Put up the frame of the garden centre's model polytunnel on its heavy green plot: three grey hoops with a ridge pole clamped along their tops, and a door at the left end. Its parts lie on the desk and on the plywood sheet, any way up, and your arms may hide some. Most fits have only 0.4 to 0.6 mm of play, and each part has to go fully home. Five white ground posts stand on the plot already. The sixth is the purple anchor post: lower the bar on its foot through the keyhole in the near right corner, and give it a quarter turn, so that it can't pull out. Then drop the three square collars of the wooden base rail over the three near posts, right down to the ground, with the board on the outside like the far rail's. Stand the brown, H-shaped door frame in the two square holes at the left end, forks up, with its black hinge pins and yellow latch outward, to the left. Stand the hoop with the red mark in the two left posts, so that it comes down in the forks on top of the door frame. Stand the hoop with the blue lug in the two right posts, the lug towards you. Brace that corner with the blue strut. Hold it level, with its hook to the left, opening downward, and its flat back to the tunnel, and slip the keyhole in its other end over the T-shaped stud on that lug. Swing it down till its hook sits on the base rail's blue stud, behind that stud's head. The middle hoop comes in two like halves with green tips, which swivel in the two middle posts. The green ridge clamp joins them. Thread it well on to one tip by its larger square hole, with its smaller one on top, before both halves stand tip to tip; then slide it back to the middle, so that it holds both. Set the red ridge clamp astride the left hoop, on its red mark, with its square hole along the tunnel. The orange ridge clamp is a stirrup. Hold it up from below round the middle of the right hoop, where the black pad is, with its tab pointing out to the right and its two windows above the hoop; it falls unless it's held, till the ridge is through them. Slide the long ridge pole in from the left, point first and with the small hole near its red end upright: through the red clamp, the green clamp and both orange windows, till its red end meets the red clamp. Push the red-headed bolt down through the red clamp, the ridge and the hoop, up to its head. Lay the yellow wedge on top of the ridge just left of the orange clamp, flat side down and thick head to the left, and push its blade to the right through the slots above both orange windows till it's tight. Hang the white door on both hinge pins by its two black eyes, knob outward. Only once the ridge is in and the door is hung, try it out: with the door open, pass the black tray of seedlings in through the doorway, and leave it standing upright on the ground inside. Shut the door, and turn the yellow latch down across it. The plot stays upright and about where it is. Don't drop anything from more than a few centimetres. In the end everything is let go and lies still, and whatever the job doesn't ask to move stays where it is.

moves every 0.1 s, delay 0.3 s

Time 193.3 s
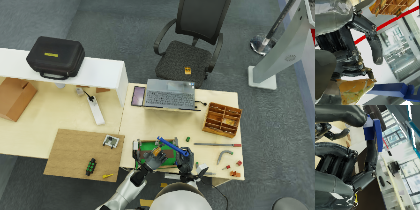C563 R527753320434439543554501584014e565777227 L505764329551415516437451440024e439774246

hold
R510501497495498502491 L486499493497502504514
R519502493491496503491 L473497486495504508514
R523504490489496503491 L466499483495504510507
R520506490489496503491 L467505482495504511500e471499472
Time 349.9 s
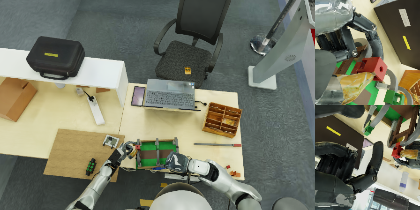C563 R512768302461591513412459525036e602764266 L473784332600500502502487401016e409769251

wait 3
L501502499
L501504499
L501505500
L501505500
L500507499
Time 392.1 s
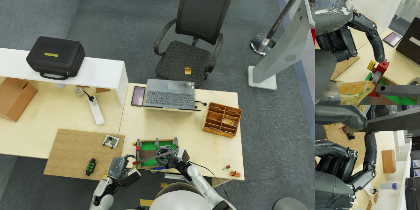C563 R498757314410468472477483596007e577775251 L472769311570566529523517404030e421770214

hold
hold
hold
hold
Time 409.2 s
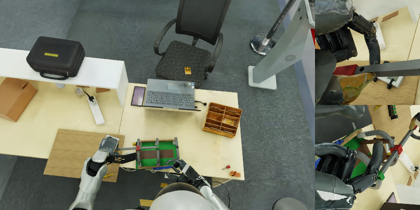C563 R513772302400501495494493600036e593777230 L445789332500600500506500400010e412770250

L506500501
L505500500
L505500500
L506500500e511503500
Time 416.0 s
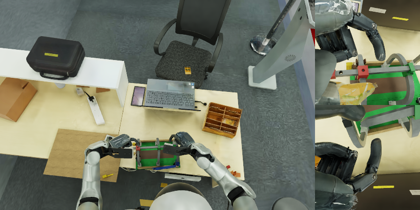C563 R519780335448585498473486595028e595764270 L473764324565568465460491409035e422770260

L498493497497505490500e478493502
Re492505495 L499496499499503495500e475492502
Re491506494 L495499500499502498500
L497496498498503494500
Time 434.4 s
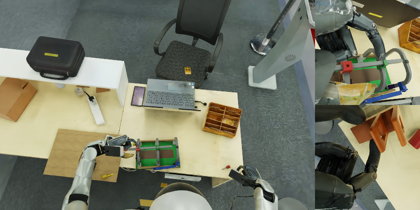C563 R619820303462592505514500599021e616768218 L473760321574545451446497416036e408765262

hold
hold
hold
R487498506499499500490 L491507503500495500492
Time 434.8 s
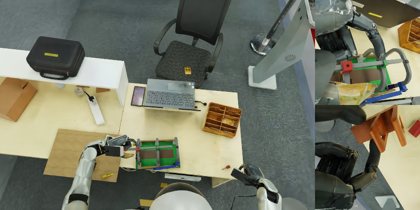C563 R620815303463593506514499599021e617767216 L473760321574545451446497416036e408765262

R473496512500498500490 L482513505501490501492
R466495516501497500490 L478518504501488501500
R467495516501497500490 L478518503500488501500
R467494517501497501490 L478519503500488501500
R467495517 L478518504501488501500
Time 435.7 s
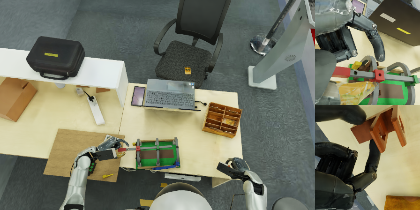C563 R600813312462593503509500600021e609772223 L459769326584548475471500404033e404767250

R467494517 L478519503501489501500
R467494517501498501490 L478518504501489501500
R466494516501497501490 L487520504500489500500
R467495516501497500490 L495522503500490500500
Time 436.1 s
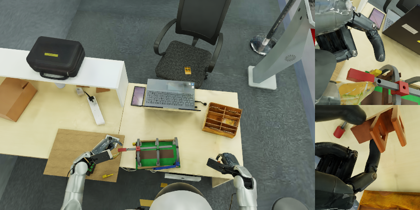C563 R586812318462593502505500600021e603774229 L450775328587549491488502401033e403767243

R467495516501497501490 L499522503500491500500
R467495516501497501490 L500513501500495499500
R467495516 L502505499
R467495516500498500490
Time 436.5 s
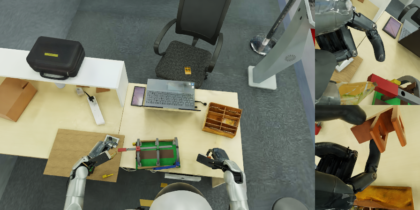C563 R573810324462592501502499600021e596776236 L445783331586550505504504400033e405768239

R467494517501497501490
R467494517501497502490
R467495516501498502490
R467498511500498508490
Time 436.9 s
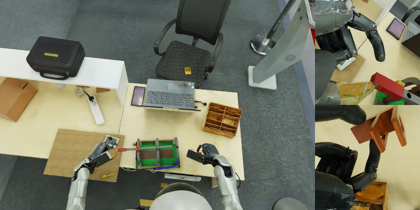C563 R559808330461592500498499600021e589777243 L445785331586550508507504400033e406769238

R469500507500499513490
R479501504500500510490
R483500502500500507490
R484500501500500506490
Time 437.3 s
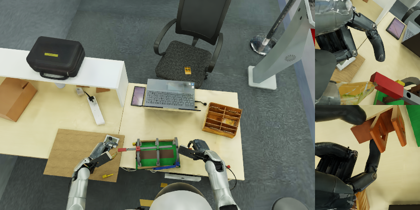C563 R546807335454589500495498600021e582776249 L445785331587550508507504400033e406769238

R485500500500500505490
R488500500500500504490
R489500500500500504490
R491501500500500503490
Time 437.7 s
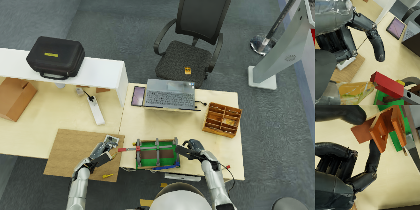C563 R539808336445584499495498600021e578776249 L445785331587550508507504400033e406769238

R493501500500500503490
R494500500e503499502
R494500500500500502490e504499502
R495500500
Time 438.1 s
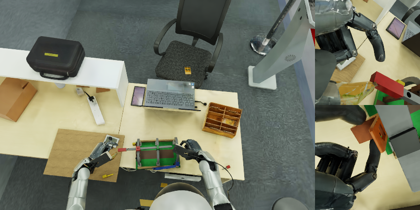C563 R535808336441581499496498600021e576776250 L445785331587550508507504400033e406769238

R496500500500500502490
R497499501
hold
hold
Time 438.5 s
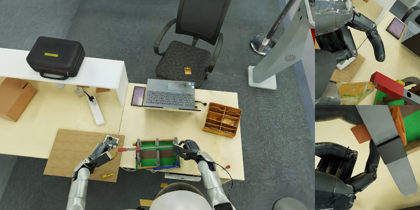C563 R533808336439579499496498600021e577775250 L445785331587550508507504400033e406769238

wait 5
R500498500
R501495500500501499490
R501493500
R500495499
R500497499
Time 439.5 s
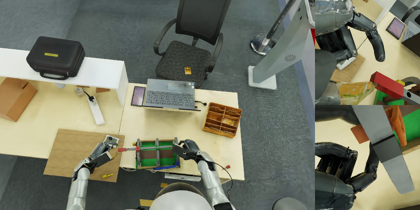C563 R532808336438579500496497600021e576775250 L445785331587550508507504400033e406769238

R501499499
R502500499
R503501499e509500500
R503501499e509500500
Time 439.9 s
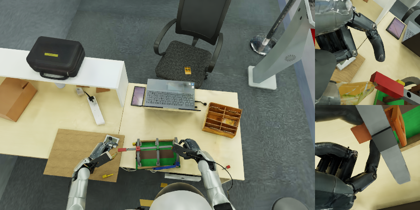C563 R532805336439579500497497600021e576775250 L445785331587550508507504400033e406769238

R503501499
hold
R501500499500500498490
R501499499500500496490
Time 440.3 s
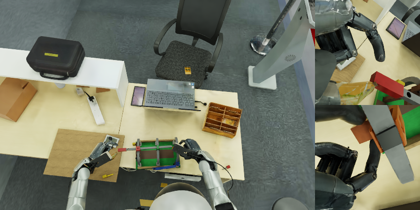C563 R533805336439579500497498600021e578775250 L445785331587550508507504400032e406769238

R503498499500500492490
R504496500501500489490
R503496500501499493490
R502496500501499494490
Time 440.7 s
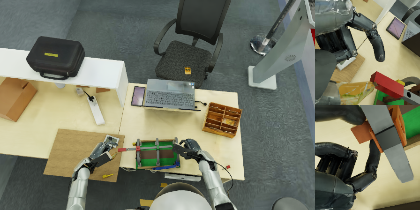C563 R534805336442581500497498600021e578775250 L445785331587550508507504400032e406769238

R504496500500500491490
R502496500500500493490
R501495500501500494490
R502495500501499492490
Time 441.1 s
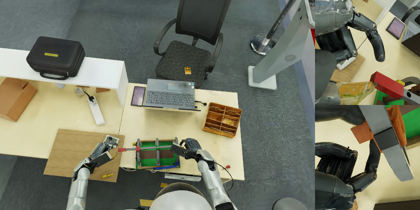C563 R535804336452588500496498600021e579775251 L445785331587550508507504400032e406769238

R501495500500499495490
R500497500e492500499
Re493501498
hold
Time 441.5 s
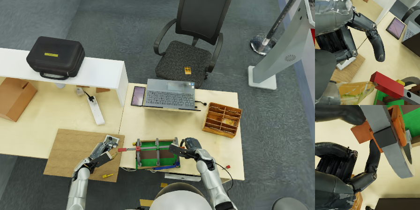C563 R536802336461592501496497600021e578775252 L445785331587550508507504400032e406769238

R500502499
hold
hold
hold
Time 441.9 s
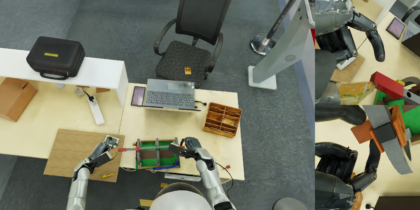C563 R536801336461592501496497600021e576775252 L445785331587550508507504400032e406769238

hold
R500498499
R500495499
R500493499
R500494500
R500494500
R500493500501500500490e491500497
R499492500e489500497
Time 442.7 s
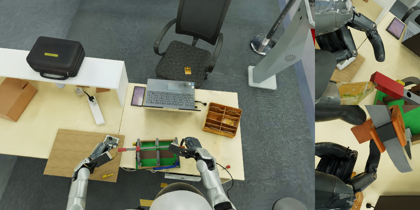C563 R536800336462592500496498600021e576775252 L445785331587550508507504400032e406769238

R498494499
R500494500
R500493500
R500492500
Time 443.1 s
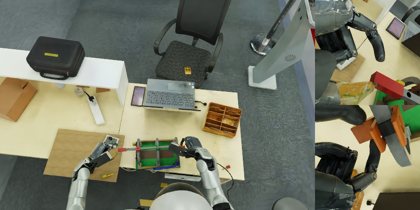C563 R536797336462592501495497600021e574775251 L445785331587550508507504400032e406769238

R500492500
R500495501
R500497501
hold
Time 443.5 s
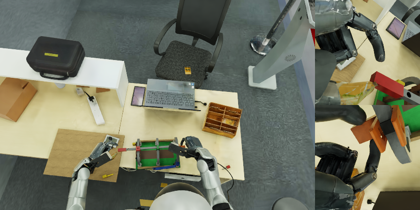C563 R536795335462592501495497600021e573775251 L445785331587550508507504400032e406769238

hold
hold
R500498501501500500490
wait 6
L505502500
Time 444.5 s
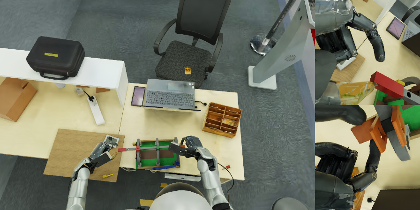C563 R536794336461592502495496600021e573775251 L445785331587550508507504400032e407769238

L509505500
L510505500499500500500
L506502500
L504501501
L505502501
L506502501
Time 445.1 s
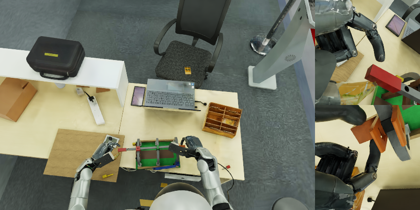C563 R536794336462592502495496600021e573775251 L448787330587550507507503400032e408770238

L505502502
L505502502
L505501502
L503500501
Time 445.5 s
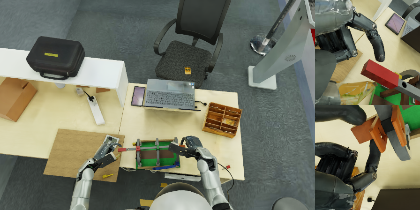C563 R536794336462592502495496600021e573775251 L450788330586550507507502400032e409770238

hold
hold
hold
hold
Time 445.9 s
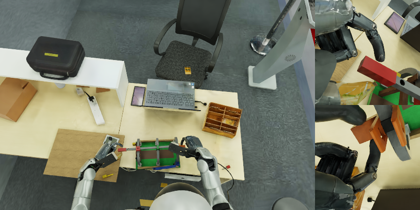C563 R536794336462592502495496600021e573775252 L451789331586550507507502400032e410771238

L501499501500500500470
L501499501500500500470
L500500500500500500489
L500500500500500500489
L500500500500500500489
hold
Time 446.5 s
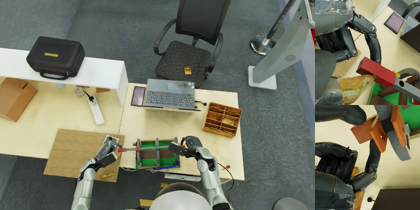C563 R536794336462592502495496600021e573775252 L451789331586550507507503400015e410771239

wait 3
L502499500
L504499501
L504500501
L505499501
L505499501
L504499500
L504499501
L505500501
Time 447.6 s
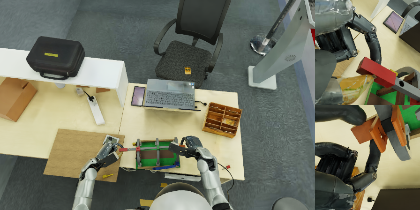C563 R536794336462592502495496600021e573775252 L453789331586550507507502400015e411771239

L505500501
L504499501
L505499501
L504499500
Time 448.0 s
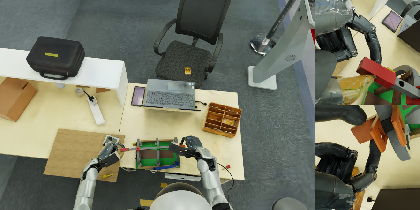C563 R536794336462592502495496600021e573775252 L455789331586550507507503400015e412771239

L505499500
L505500501
L504500501
L502500500
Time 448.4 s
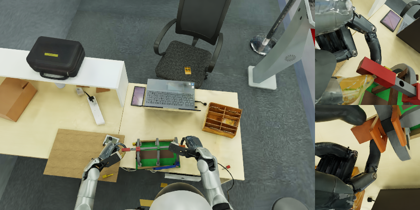C563 R536794336462592502495496600021e573775252 L457789331586550507507503400015e413772239

hold
hold
hold
R500500500500500500516
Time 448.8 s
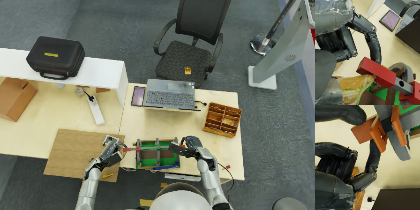C563 R536794336462592502495496600021e573775252 L458788331586550507507503400015e414772239

R500500500500500500516
R500500500500500500511
hold
hold
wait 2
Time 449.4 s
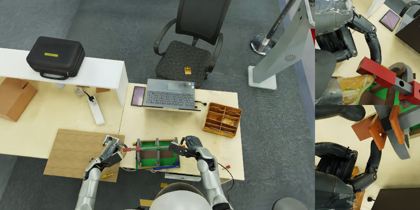C563 R536794336462592502496496600028e573775252 L458789331586550507507503400015e414772239

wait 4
L502500501
L505500501
L505499501
L505499501
L505499501
L505499501
L505500501
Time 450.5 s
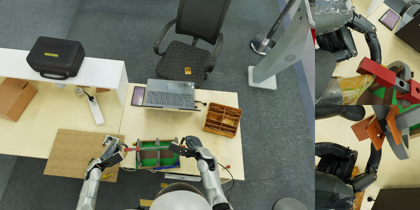C563 R536794336462592502496496600028e573775252 L459789331587550507507502400015e415772239

L506500501
L505499501
L505499501
L506499502
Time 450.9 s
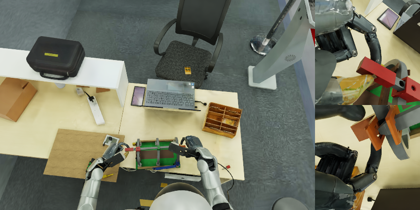C563 R536794336462592502495496600028e573775252 L461789331587550507507502400015e416772239

L506500502
L503500501
hold
hold
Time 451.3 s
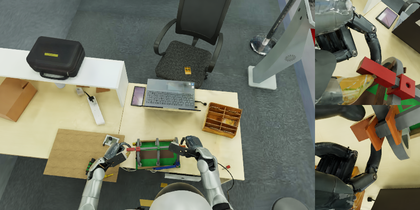C563 R536794336462592502495496600028e573775252 L463789332586550507507502400015e417773239

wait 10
L503499501
L504499502
L505499503
L506500503
